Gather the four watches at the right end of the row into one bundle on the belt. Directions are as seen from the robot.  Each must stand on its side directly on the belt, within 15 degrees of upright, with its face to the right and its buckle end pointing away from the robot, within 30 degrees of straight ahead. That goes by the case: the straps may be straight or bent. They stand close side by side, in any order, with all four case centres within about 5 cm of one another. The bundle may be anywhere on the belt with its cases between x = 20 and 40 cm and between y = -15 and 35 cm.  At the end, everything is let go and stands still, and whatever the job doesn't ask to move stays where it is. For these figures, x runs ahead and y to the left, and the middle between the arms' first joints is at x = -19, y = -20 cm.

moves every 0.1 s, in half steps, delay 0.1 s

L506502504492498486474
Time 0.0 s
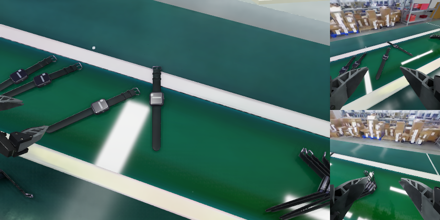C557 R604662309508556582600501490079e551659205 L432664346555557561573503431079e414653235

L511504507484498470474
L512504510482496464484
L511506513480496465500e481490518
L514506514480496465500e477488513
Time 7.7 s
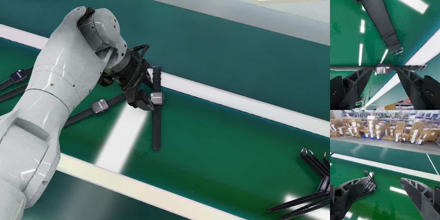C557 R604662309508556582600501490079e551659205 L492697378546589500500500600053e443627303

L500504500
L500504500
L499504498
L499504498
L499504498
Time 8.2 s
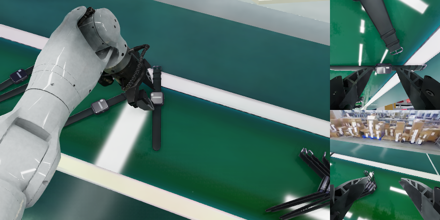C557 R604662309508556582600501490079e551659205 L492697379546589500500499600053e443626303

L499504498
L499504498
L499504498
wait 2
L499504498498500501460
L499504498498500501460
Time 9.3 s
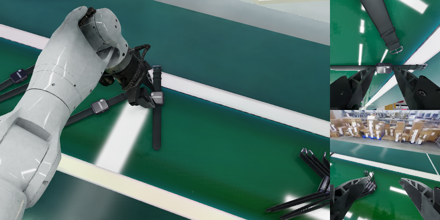C557 R604662309508556582600501490079e551659205 L493697379546589500500499600041e444626303

L505490492499516520490
L508488486502522527490
L512488487502524529490
L514488486505524530490
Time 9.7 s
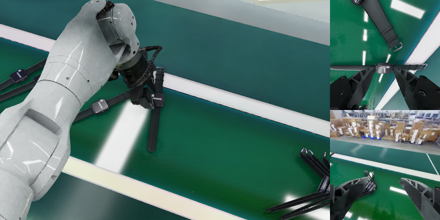C557 R604662309508556582600501490079e551659205 L493697377532595496511500599041e447623305

L515488484505526530490
L513490484507526529490
L513490484509526531490
L512490481511524530490
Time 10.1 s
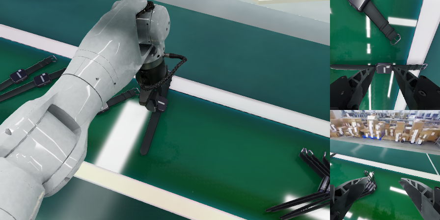C557 R604662309508556582600501490079e551659205 L495696374509600497528500596041e453621306

L513490478511526528490
L512492476512526527490e496498501
L512494476514526527490e488486509
L504492477516526530490
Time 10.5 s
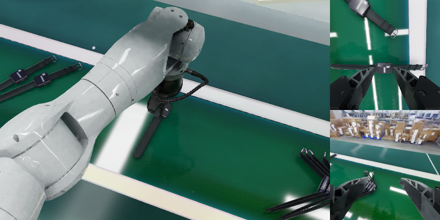C557 R604662309508556582600501490079e551659205 L497695369490599505544500590041e454621305

L502492478518526530490
L503492475519526527490
L503494473518524525490
L503494473517524523490
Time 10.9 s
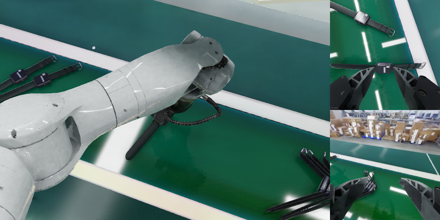C557 R604662309508556582600501490079e551659205 L498694364473594521559499581041e452618307

L503492475515522522490
L500494483509514514490
L500494487514510514490
L500494487517510517490e522468509
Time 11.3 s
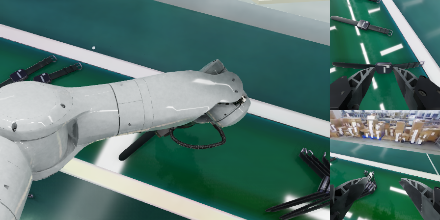C557 R604662309508556582600501490079e551659205 L498694360464587533568500573041e453613309

L504494488515510518490
L503492497520506520490
L499494498524502525490
L499492498528502530490
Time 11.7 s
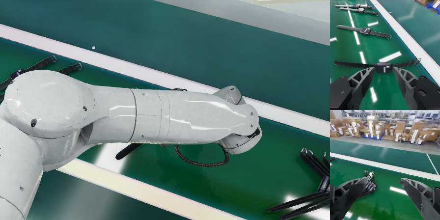C557 R604662309508556582600501490079e551659205 L499693358455577546571499570041e460608309

L497488503531502531490
L498494505522502524490
L496500506515500516490
L494506502511498511490
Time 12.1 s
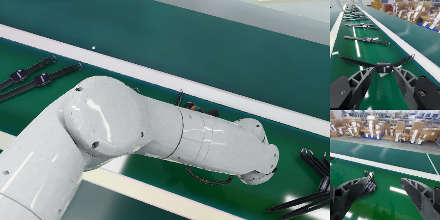C557 R604662309508556582600501490079e551659205 L499693358444559558572500569041e475605306

L497506499508498510490
L497504499504498505490
hold
Le504492500
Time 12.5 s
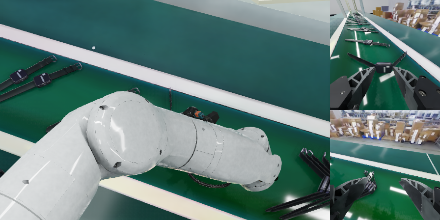C557 R604662309508556582600501490079e551659205 L499694359441553561572500569041e480606303

Le504490500
hold
hold
hold
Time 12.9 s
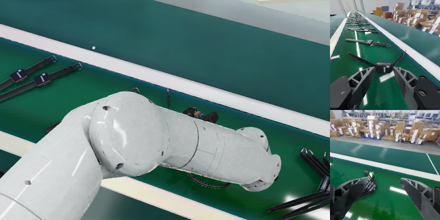C557 R604662309508556582600501490079e551659205 L498694359441553561572500570041e481606302

hold
hold
hold
hold
hold
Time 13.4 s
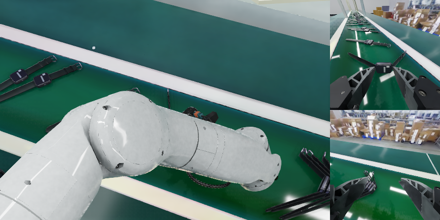C557 R604662309508556582600501490079e551659205 L498694358441553560571500570041e481606302

L502500499500500500514
L500500500500500500513
L500500500500500500511
hold
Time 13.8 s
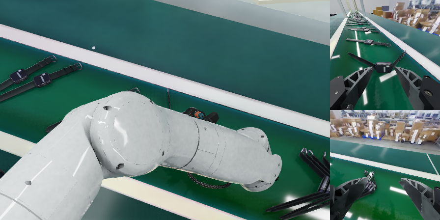C557 R604662309508556582600501490079e551659205 L498694358441553560572500570052e481605302

hold
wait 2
L505490496497500497500
L507482491493500494500
L508476493492500490500
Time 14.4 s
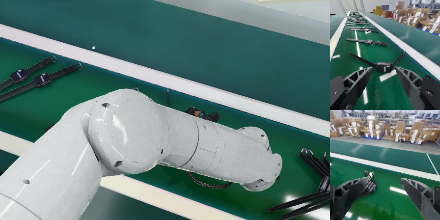C557 R604662309508556582600501490079e551659205 L499693358441555560572501570052e480604303

L505474496489500489500
L504462499482500481500
L504452499476500475500
L503460503482500481500
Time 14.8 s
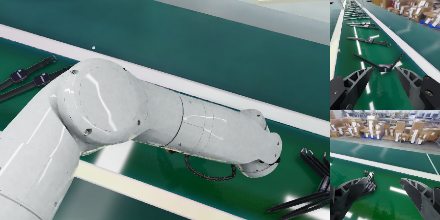C557 R604662309508556582600501490079e551659205 L499687357448567553572501570052e473596308

L504476500491500488500
L503492497496500495500
L502496499
hold
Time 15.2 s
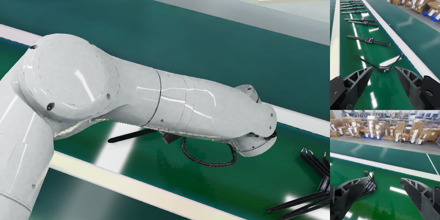C557 R604662309508556582600501490079e551659205 L499683357452573549571500570052e466591311

hold
L502500499498502501500e498500501
L503502501494502500500e494504502
L504504505490500497500e490508502
L501506508485500495500e482512504
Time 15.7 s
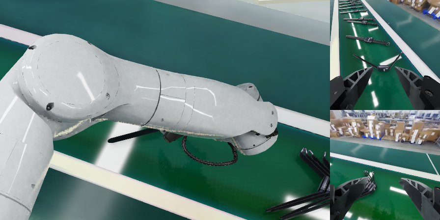C557 R604662309508556582600501490079e551659205 L500683357453575547572502569052e466592311

L500506511480502493500e478514504
L499506513476502492500e474518505
L496506517473502491500e472522504
L488508519472502489500e467526504
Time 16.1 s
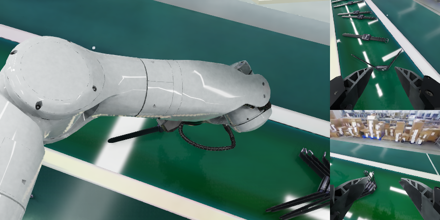C557 R604662309508556582600501490079e551659205 L501684359458583536574509566052e461595312

L479506523471502485500e463526503
L471506526470502483500e460526502
L461506527470502483500e460526500
L453508528470504482500e459528498
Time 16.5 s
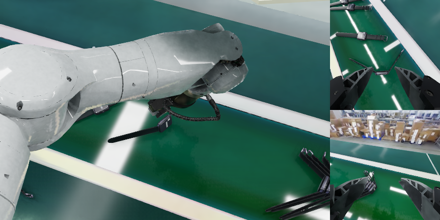C557 R604662309508556582600501490079e551659205 L496685364468593519578514561052e454600312

L444510527473504480500e456526497
L435510527475502479500e456524495
L430510524477504479500e457524495
L424512520479504478500e457522493
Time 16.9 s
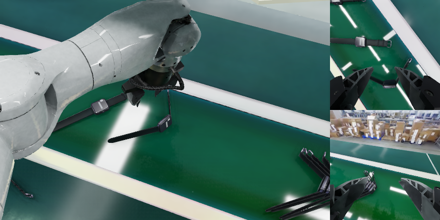C557 R604662309508556582600501490079e551659205 L485686370482598503583514554052e446604312

L421512517481502479500e459520492
L421512513486502480500e460518491
L426512509488502481500e462516491
L431512505491502482500e467514491
